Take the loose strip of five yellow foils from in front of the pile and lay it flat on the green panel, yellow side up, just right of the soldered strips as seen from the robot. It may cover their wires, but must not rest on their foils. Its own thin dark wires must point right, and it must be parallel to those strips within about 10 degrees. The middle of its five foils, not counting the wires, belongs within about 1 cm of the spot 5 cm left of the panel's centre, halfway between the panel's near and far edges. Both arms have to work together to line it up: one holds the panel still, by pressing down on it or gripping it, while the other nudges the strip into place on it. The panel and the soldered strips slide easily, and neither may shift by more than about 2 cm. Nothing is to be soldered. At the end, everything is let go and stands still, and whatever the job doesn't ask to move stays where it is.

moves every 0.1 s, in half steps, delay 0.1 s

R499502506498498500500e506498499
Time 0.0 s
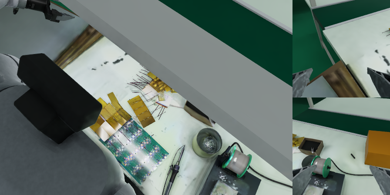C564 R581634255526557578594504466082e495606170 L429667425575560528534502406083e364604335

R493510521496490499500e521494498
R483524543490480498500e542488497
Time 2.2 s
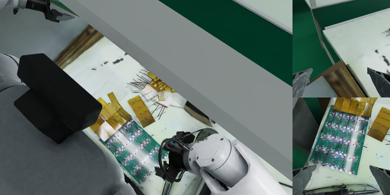C564 R511678291457587525550500587082e564592208 L430667425575560528534502406083e364604335

hold
L502502498e500502500
L509506494498502500500e502504500
L519514486496506499500e503508503
L532520476496508499500e505514503
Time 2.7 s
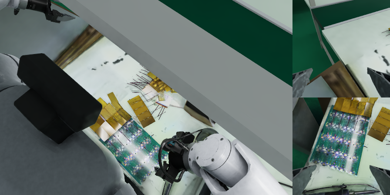C564 R511678291457587525549500587082e564592208 L431669424575560526533500406083e364605336

L543522470496510499500e507518506
L555526463495514497500e509522508
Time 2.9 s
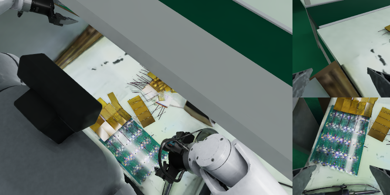C564 R511678291457587525549500587082e564592208 L435671421576561523529499404083e365606336

L563528456493516496500e512526511
L572528450493520496500e516528514
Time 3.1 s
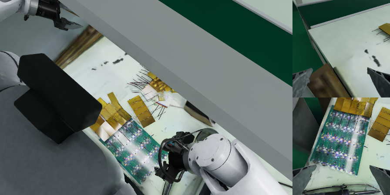C564 R511678291457587525549500587082e564592208 L441674416578561517524496403083e366609337

L582526444493522496500e517528516
L589526437495524497500e521530517
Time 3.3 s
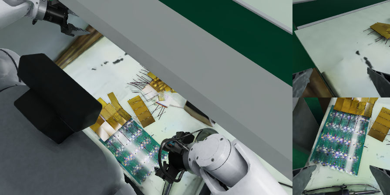C564 R511678291457587525549500587082e564592208 L447677412579560511518494402083e368611338

L595522430495528497500e524530520
L598518425495530497500e528528524
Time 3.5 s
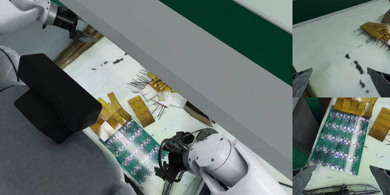C564 R511678291457587525549500587082e564592208 L458681403580560500507491401083e370614341

L599512421497532497500e529526527
L596508416498534498500e533524527
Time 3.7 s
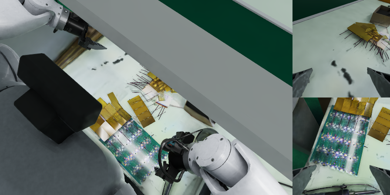C564 R511678291457587525549500587082e564592208 L468682395580560490495490401083e373617343

L594504416500536500500e535522530
L588500412502538500500e538518535
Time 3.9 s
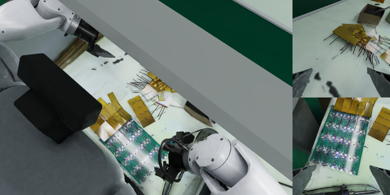C564 R511678291457587525549500587082e564592208 L477684386577560480483489402083e377619346

L582494413504538501500e540512535
L571496415505538503500e540508535
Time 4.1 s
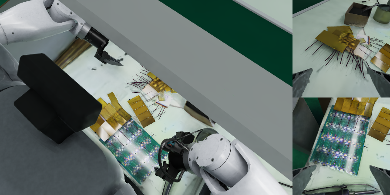C564 R511678291457587525549500587082e564592208 L483684380575561473473490404083e380620349

L563494417509538504500e539502537
L552494421511538504500e539496537
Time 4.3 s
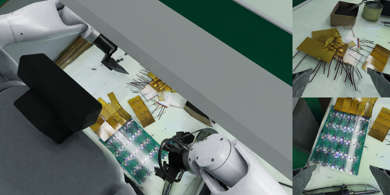C564 R511678291457587525549500587082e564592208 L491684369568563462458492410083e384621353

L540496427511538504500e539492537
L528498434513536507500e538488535
